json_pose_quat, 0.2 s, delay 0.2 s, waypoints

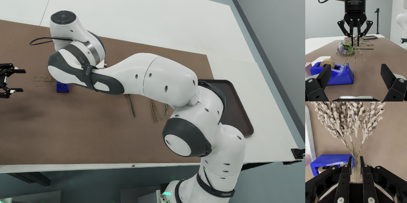R 479 114 129, 7 0 -100, -99 -8 -7, 20. L 455 304 126, 11 -99 1, -99 -11 -8, 88. Camera -36 -5 851, 49 -27 -82, -8 -96 27
{"right": {"position": [0.479, 0.114, 0.129], "rotation": [0.023, -0.733, 0.679, -0.029], "gripper": 0.020}, "left": {"position": [0.455, 0.304, 0.126], "rotation": [0.453, 0.507, -0.490, 0.545], "gripper": 0.088}}

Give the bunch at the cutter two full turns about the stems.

{"right": {"position": [0.477, 0.115, 0.134], "rotation": [0.024, -0.731, 0.682, -0.025], "gripper": 0.000}, "left": {"position": [0.455, 0.304, 0.127], "rotation": [0.452, 0.508, -0.491, 0.544]}}
